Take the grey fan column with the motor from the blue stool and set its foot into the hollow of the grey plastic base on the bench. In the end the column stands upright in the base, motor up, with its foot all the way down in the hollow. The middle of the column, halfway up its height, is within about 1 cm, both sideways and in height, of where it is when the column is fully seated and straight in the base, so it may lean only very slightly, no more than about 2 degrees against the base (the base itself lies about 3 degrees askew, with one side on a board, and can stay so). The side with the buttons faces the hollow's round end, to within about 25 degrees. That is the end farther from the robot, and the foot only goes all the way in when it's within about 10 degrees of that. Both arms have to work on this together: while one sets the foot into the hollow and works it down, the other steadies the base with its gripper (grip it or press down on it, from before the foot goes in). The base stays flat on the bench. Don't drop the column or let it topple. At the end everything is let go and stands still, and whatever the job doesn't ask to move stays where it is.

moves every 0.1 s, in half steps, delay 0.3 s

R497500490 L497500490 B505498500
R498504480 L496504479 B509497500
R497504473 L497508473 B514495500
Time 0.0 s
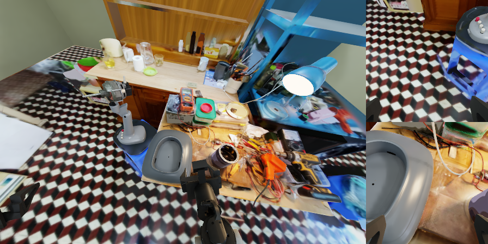C554 R525612269499562578597483515089e537580118 L378612252480561576598518512089e407580103 E500555

R496508469 L495510473 B517494500
R495508471 L493506475 B519493500
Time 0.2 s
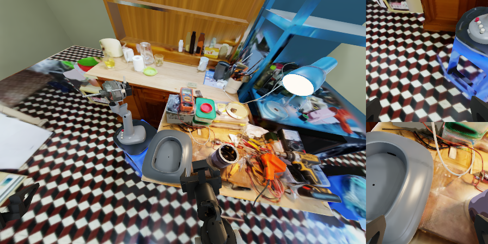C554 R524610269499562579597483515089e537580118 L379611251480561577598517512089e407580102 E500555

R495506473 L495504473 B519493500
R495506471 L497506473 B519493500
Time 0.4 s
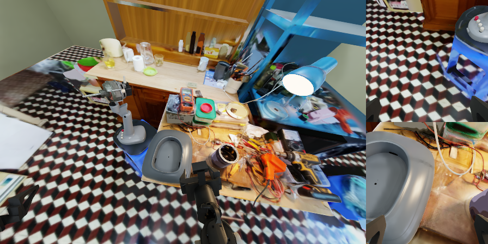C554 R524611268499562578597483515089e537580117 L379612250480561576598517512089e407580101 E500555

R497504471 L497508473 B519492500
R497506471 L495508473 B519492500
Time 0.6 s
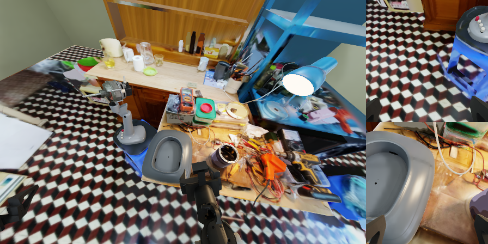C554 R524611268499562578597483515089e538580117 L378611251479561577598518512089e407580101 E500555

R497506471 L493506473 B519492500
R495506471 L495506473 B519493500
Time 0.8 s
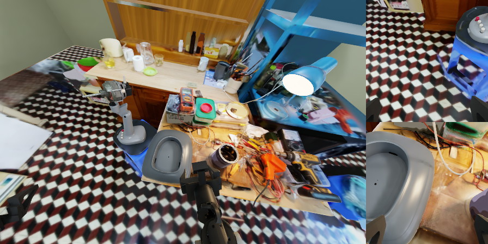C554 R524611268499562578597483515089e538580117 L379612251480561576598518512089e408580102 E500555

R495508471 L497506473 B519493500
R493508471 L497508473 B519493500
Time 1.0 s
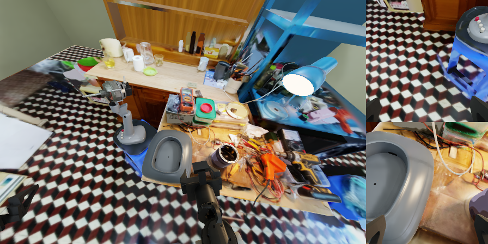C554 R525611268499562578597483515089e539580117 L379612251479561576598518512089e408579102 E500555

R495506471 L495508473 B519493500
R495506471 L495508473 B519493500
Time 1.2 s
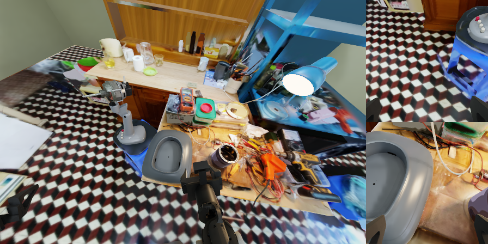C554 R525611268499562578597483515089e539579118 L379611251480561576598518512089e409579102 E500555

R495506471 L495506473 B519493500
R493506471 L495506473 B518493500
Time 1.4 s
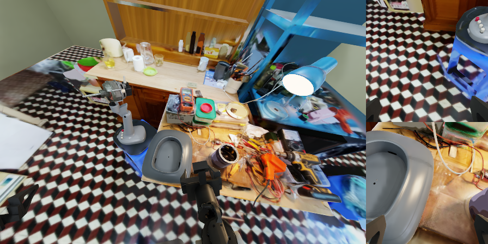C554 R525611268499562578597483515089e539579118 L379612251479561576598518512089e409579102 E500555

R493504471 L495506473 B518493500
R495504471 L497506473 B518493500
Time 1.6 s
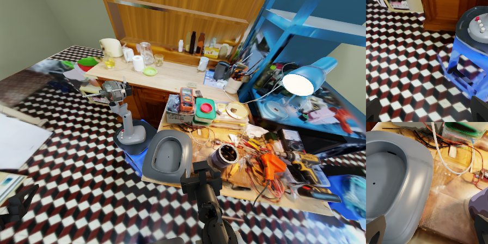C554 R525611268499563578597483515089e540579118 L379612251479561576598518512089e409578102 E500555

R495506471 L497508473 B519493500
R495506471 L497508473 B519492500
